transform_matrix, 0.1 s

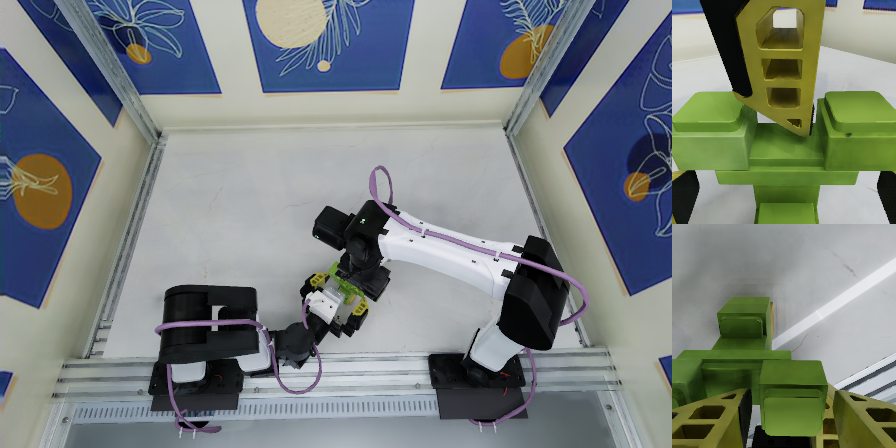R 160 -57 124, -2 1 -100, -61 -79 1, 43. L 167 -22 93, 79 -60 -11, -60 -80 0, 92. Camera -112 -6 851, 51 0 -86, -2 -100 -1
right matrix: 0.791 -0.612 -0.024 0.160 -0.612 -0.791 0.009 -0.057 -0.024 0.008 -1.000 0.124; gripper: 0.043
left matrix: 0.094 -0.600 0.795 0.167 -0.065 -0.800 -0.596 -0.022 0.993 0.005 -0.114 0.093; gripper: 0.092

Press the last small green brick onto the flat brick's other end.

right matrix: 0.792 -0.610 0.020 0.159 -0.610 -0.789 0.076 -0.058 -0.031 -0.072 -0.997 0.148; gripper: 0.044
left matrix: 0.093 -0.601 0.794 0.148 -0.085 -0.799 -0.595 -0.005 0.992 -0.012 -0.125 0.089; gripper: 0.093
